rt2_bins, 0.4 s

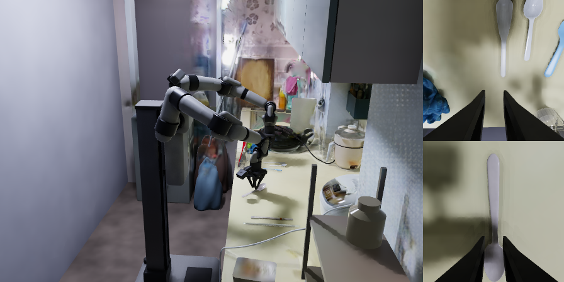R 423 -77 31, 0 0 -100, -70 72 -1, 20. L 503 303 92, 1 0 -100, -7 -100 0, 21. Base. Camera 373 -1774 882, -9 94 -34, 100 10 0

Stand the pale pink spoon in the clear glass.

0 128 128 121 127 128 128 194 128 128 128 128 128 128 194 128 128 128
